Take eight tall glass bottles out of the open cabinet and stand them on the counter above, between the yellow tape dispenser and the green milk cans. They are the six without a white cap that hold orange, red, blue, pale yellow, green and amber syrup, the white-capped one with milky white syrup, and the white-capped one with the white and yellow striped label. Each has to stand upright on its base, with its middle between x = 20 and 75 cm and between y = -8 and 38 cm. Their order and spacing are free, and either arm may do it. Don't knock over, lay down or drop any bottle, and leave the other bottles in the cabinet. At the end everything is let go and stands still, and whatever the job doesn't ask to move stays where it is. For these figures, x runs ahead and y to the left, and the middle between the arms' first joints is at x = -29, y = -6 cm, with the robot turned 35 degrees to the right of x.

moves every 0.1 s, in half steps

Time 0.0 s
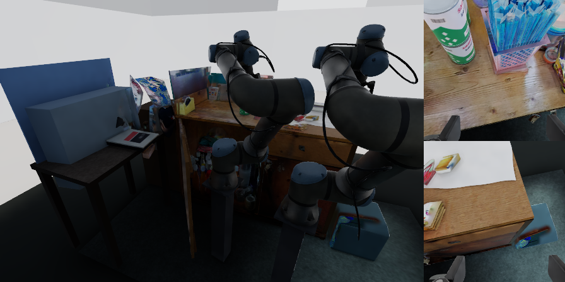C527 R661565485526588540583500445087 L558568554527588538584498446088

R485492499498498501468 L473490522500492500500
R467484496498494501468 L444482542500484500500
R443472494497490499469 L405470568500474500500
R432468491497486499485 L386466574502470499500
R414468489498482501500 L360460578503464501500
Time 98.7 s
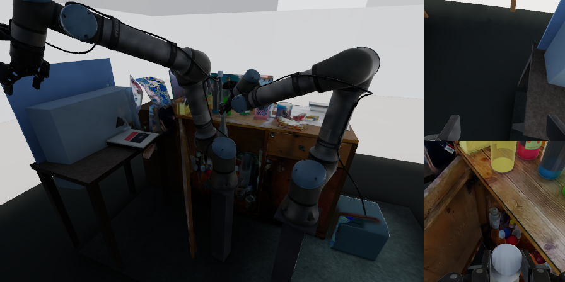C527 R519599545460575553580500559035 L345540420449586507518503598088

R455360530
R455360530499500503490
R456362532
R456366532
R460370537
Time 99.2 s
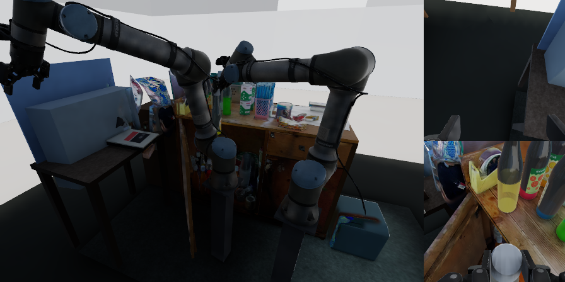C527 R508567553460575553580501559035 L345540420449586507518503598088

R461376542499500503490
R470398556
R476416567500500500490
R484446590502502499490
R487464606504502499490
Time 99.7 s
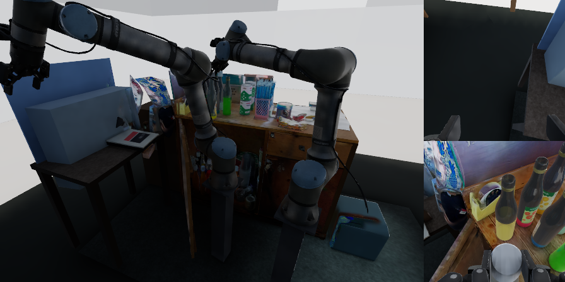C527 R502548568460575553581501559035 L345540420449586507518503598088

R494494614
R494508608502502499490
R498520594
R496520583
R499526549
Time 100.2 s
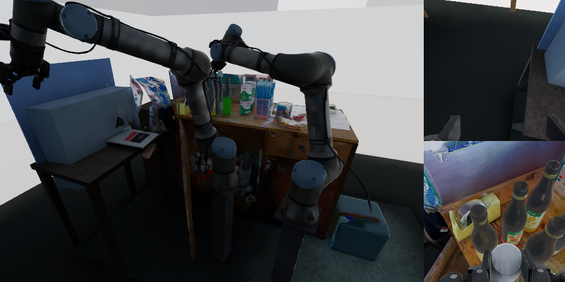C527 R501551589461575554582500558035 L345540420449586507518503598088

R498530526
R501526504
R501516504
R503508501
hold
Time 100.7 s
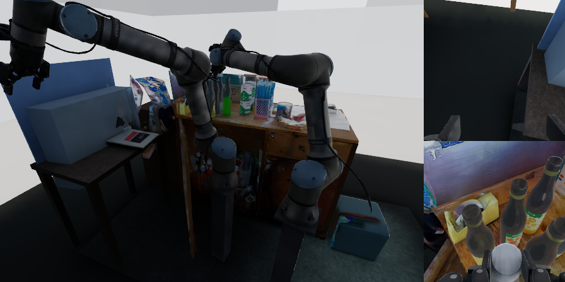C527 R500556591461574554582501558035 L345540420449586507518503598088

hold
hold
hold
R502502499499500498521
R502502499499500498521
R504502499499500498521
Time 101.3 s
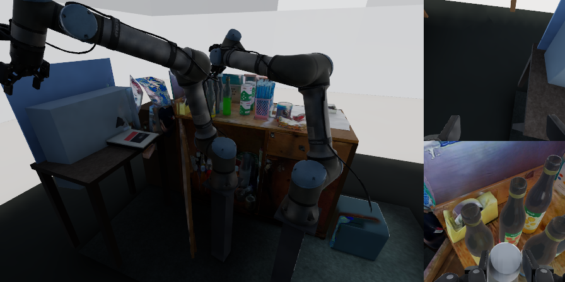C527 R501556591462575554582500558040 L345540420449586507518503598088

R501498497500500500516
R514502478
R529506461
R546518434503500501500
R553526425503502503500
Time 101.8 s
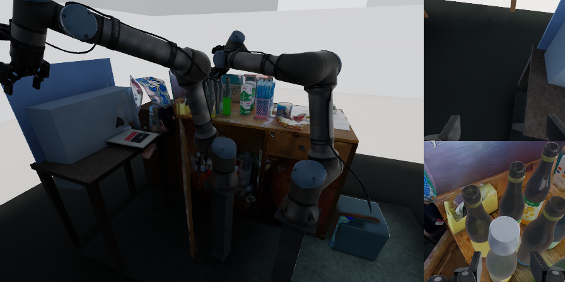C527 R505558586462575554582500558055 L345540420449586507518503598088

R552552417504502505500
R550570422502502506500
R542598425500502506500
R537608429500502506500
R532616430500502506500
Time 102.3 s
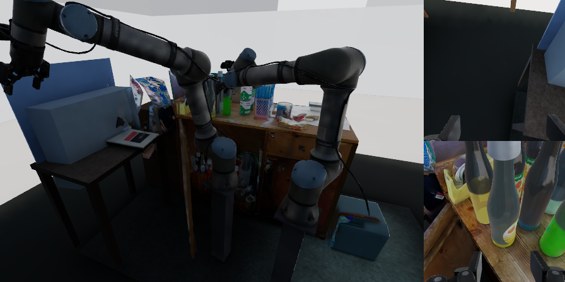C527 R516578567459572556583503556055 L345540420449586507518503598088

R532616432500502506500
R533616434500502506489
R531616435501502508489
R531616435501502508489
R533618434501504508500
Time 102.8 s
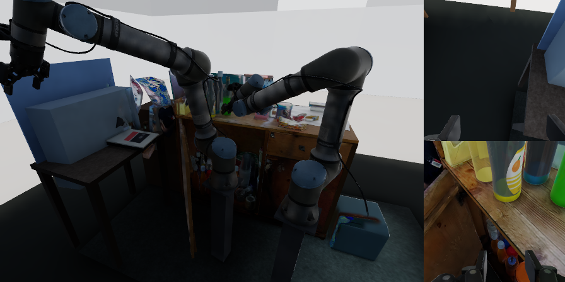C527 R523602554456570557583507555045 L345540420449586507518503598088

R533618436500504506500
R534622438499504504500
R536624444499502504500
R539626447499502504500
R537628454499502504500
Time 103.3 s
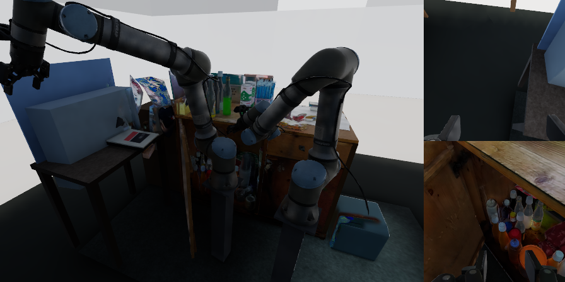C527 R532632539454567558584511553045 L345540420449586507518503598088

R534630457497504505500
R527636468497504503500
R521638476497504503500
R515630493496504501500
R514620504496504501500
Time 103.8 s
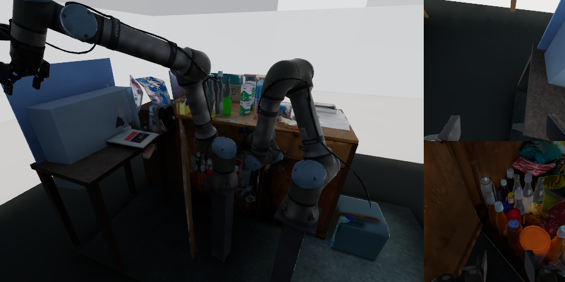C527 R537662533454567558585514551045 L345540420449586507518503598088

R515602533496504501500
R518588555497502503500
R517574589497504503500
R516568606494504502500
R501562624495508497500
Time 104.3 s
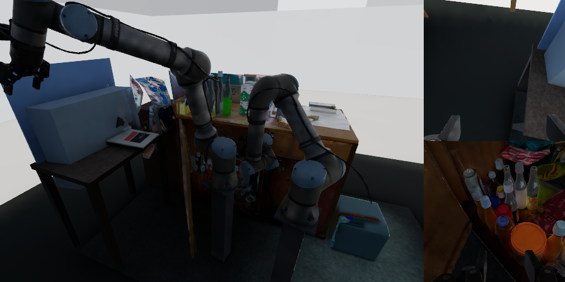C527 R540680550455569557586517547045 L345540420449586507518503598088

R490556628497508497500
R471554628502512493500
R467556627502514493500
R458558621504516492500
R454560621504514492500
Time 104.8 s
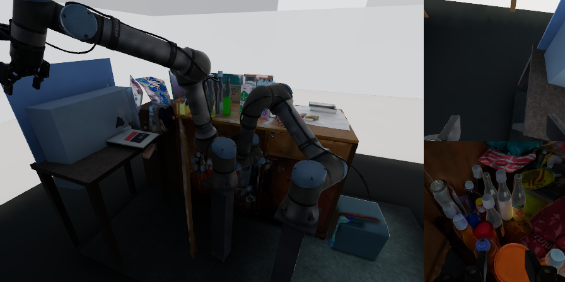C527 R534693578464570562591513539045 L345540420449586507518503598088

R453562619506514492500
R451560620506516492500
R453562617506516492500
R451562618506516492500
R453564619506516492500
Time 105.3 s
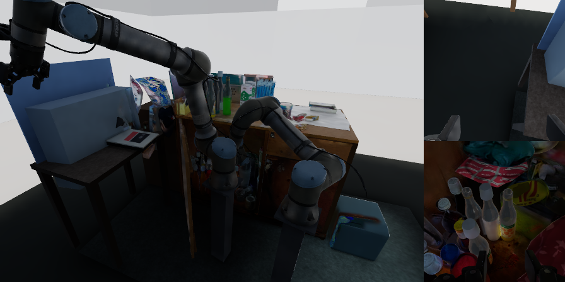C527 R524705602475569568595506529045 L345540420449586507518503598088

R453562617506516494500
R456562616506516494500
R458562613506514494500
R467558604505512496500
R475554595505510496500
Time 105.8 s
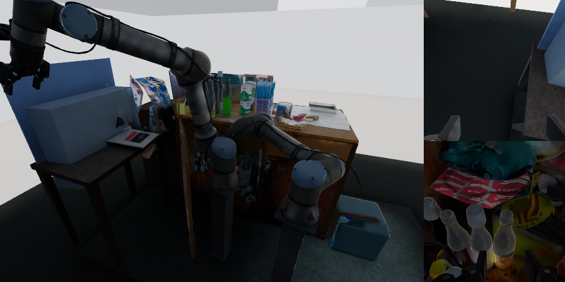C527 R513719630487566574598500518045 L345540420449586507518503598088

R488546578504508499500
R498540568502506499500
R504530551501502502500
R506524542
R505514522
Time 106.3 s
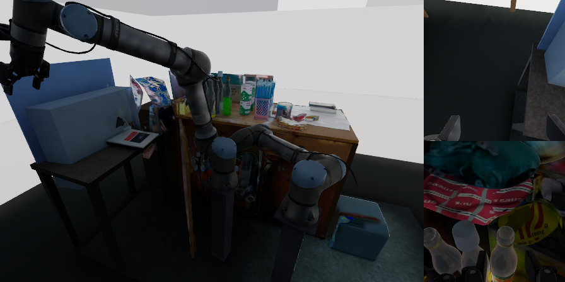C527 R513727643489565575599500515045 L345540420449586507518503598088

R503506509
hold
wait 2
R500510513
R498520526
R497534541
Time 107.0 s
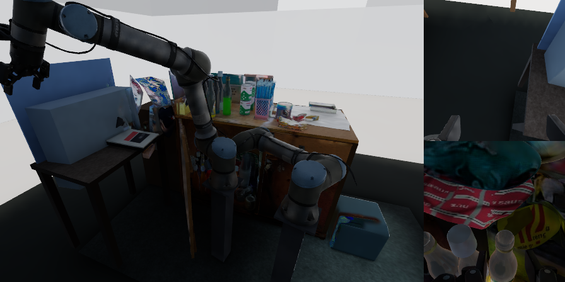C527 R513729647489565575599500515045 L345540420449586507518503598088

R494542546
R496542544
R494540540
R499528528
R498520520
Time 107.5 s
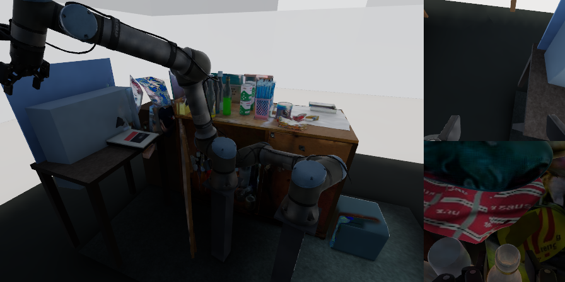C527 R511736655489565575599500515045 L345540420449586507518503598088

R501512508500500500460
R499506504503500501460
R501504502502500499460
R500502500500500500471
R500502500500500500472
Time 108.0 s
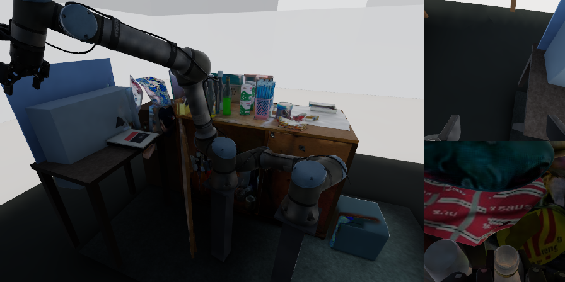C527 R511737657489564576599500515028 L345540420449586507518503598088

R499502498500500500472
hold
hold
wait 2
R496492495500504500490
R494484494499508498490
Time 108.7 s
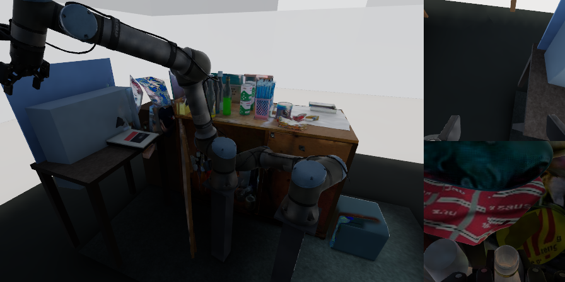C527 R511737656490564576599500514027 L345540420449586507518503598088

R494464487501514497490
R494444487503516497490
R498416475504516499490
R502402468504514501490
R508392449503506501490
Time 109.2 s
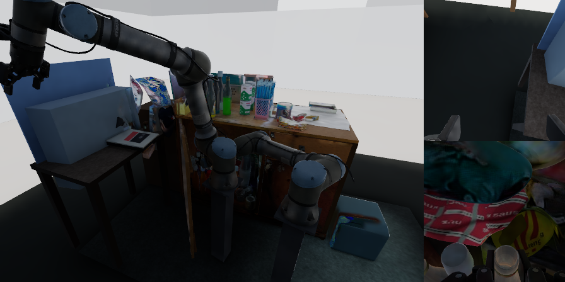C527 R512727651499564577600497503027 L345540420449586507518503598088

R508386442503498503490
R513384426501488504490
R515382419504480505490
R519386405506474504490
R518388403510472505490
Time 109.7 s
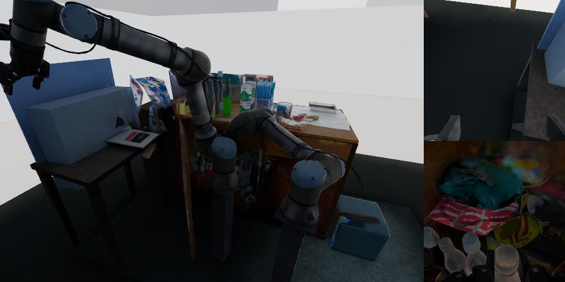C527 R516702631489563577599499515027 L345540420449586507518503598088

R516402391513472506490
R514410384513472508490
R518426376513474506490
R519428373510476505490
R533450373504478501490
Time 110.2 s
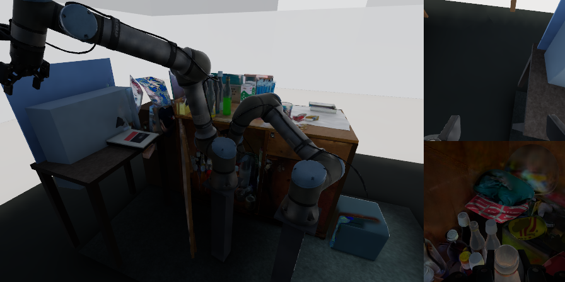C527 R521686604471556577594501535027 L345540420449586507518503598088

R546462373497478497490
R559482373492476494490
R566490375488476496490
R563496373489478497490
R559494373489478497490
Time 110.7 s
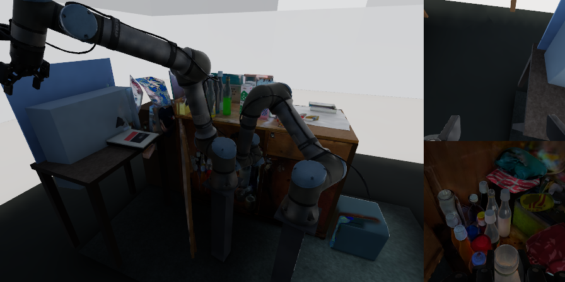C527 R534684574460563566586502551027 L345540420449586507518503598088

R547484368491482499490
R540476367493484498490
R520466369497488499490
R505462376502490499490
R487448399504492501490
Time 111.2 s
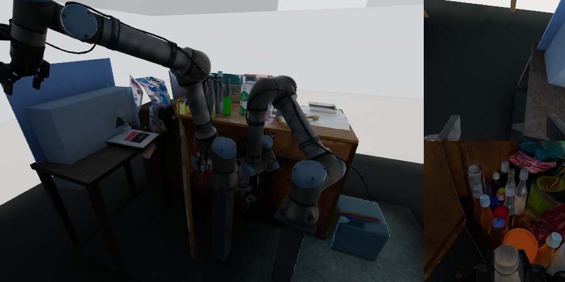C527 R541680547455567559581502559027 L345540420449586507518503598088

R483438417506496500490
R478408448506496500490
R479392463504496501490
R480366490504496501490
R480360498503496501490
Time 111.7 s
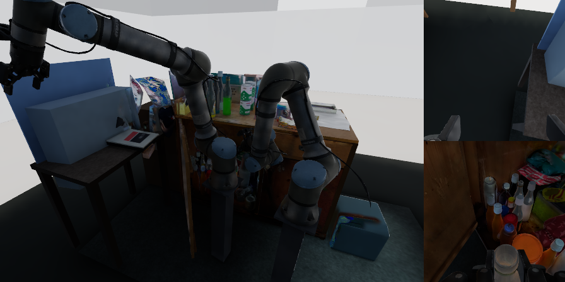C527 R537661535453566559578500562027 L345540420449586507518503598088

R479350511503496503490
R475350515503494503490
R473350522
R472350524
R472352524501498502490
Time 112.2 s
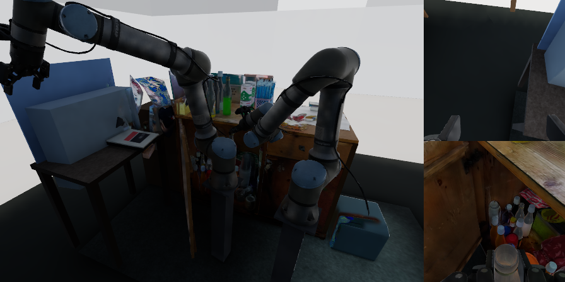C527 R532626538451565558577500564027 L345540420449586507518503598088

R470352523
R471350520501496502490
R473350522
R473350520
R475352519501498502490
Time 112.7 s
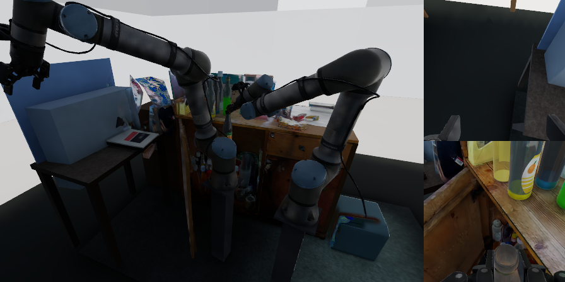C527 R526594543450565557575500566027 L345540420449586507518503598088

R473350520
R475350519499496503490
R479354524
R480358528
R486376540
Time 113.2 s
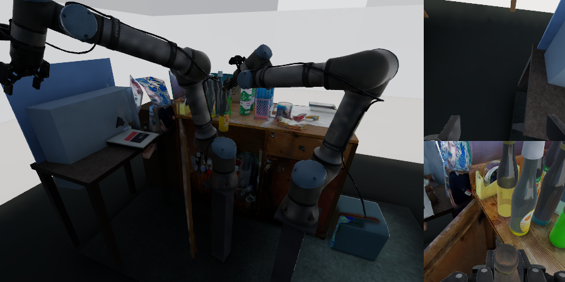C527 R520563548448565556574502567027 L345540420449586507518503598088

R492396551
R503430571502502499490
R508450586504504499490
R513482601
R515500607503504501490
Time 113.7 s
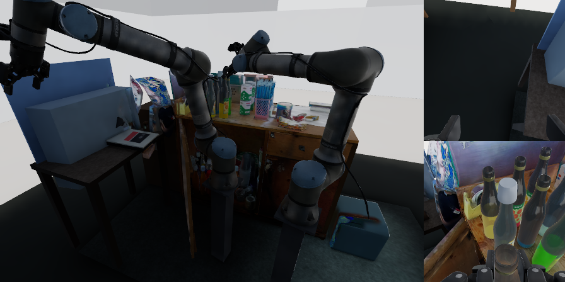C527 R521551566450565557575500566027 L345540420449586507518503598088

R514516599
R512518587
R507524552502502499490
R506532530
R503528508
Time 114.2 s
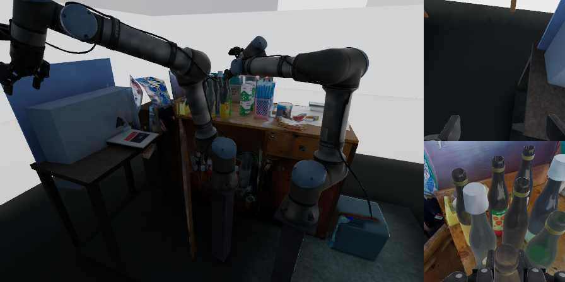C527 R523558580451565558577500564027 L345540420449586507518503598088

R499522504
R501508502
R501502502
hold
hold
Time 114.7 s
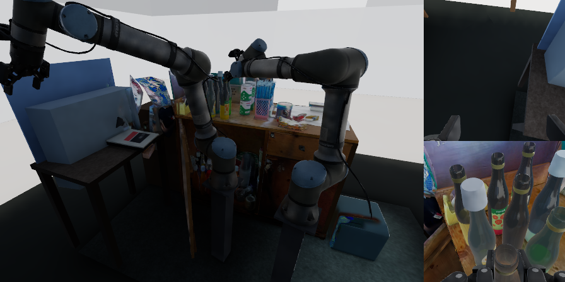C527 R523559580451564559577500564027 L345540420449586507518503598088

R500502500500500500518
R500502500500500500518
R500502500500500500518
R500500500500500500512
R508490491
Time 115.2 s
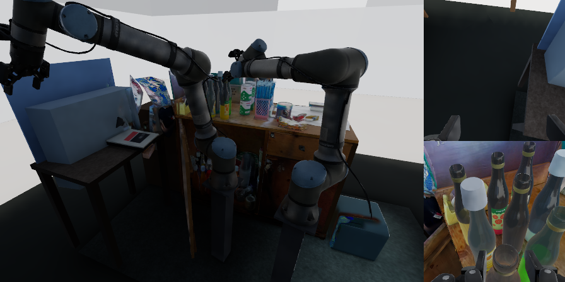C527 R523559580451564559577500564045 L345540420449586507518503598088

R515480482
R525464468
R532452462
R538438456
R541432453
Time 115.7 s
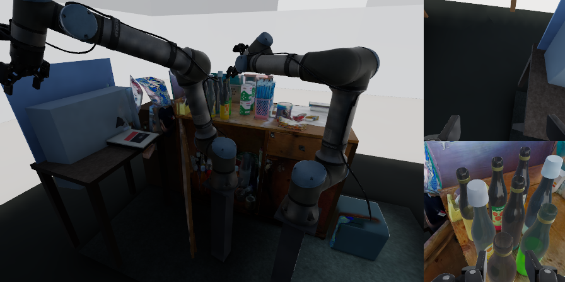C527 R530551573451565558577500564045 L345540420449586507518503598088

R539426453500500500529
R536424456501500502529
R530434465501500502540
R525444468503500501529
R515466482502500499516
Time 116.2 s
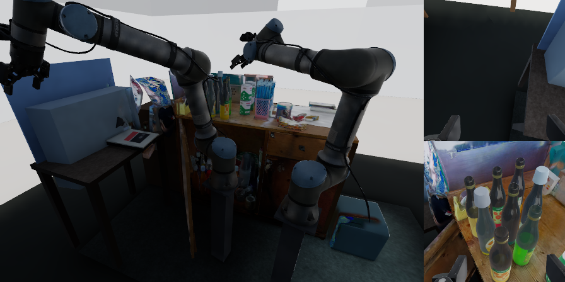C527 R537538565451565558577500564086 L345540420449586507518503598088

R506480492
R500494500
R500496500
R499496498
R499496498
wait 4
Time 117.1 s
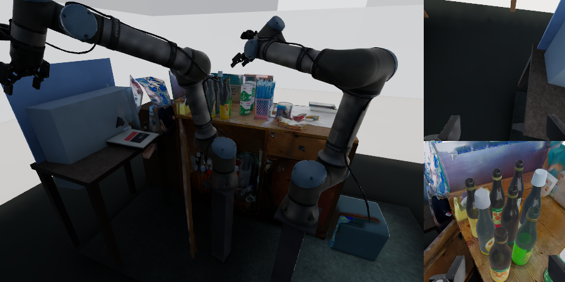C527 R537536564451564559577500564087 L345540420449586507518503598088

hold
hold
hold
hold
hold
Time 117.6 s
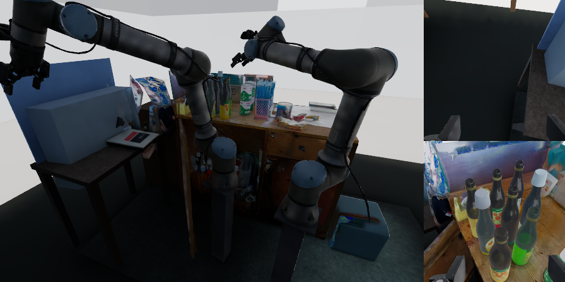C527 R537536564451564559577500564087 L345540420449586507518503598088

hold
hold
hold
hold
hold
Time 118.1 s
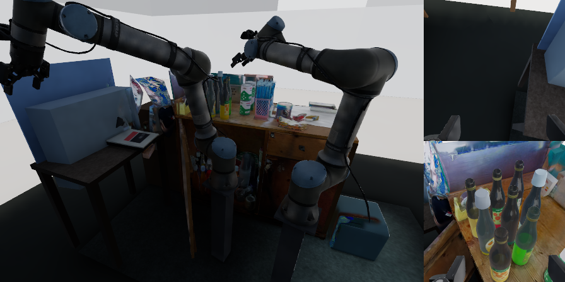C527 R537536564451564559577500564087 L345540420449586507518503598088

done
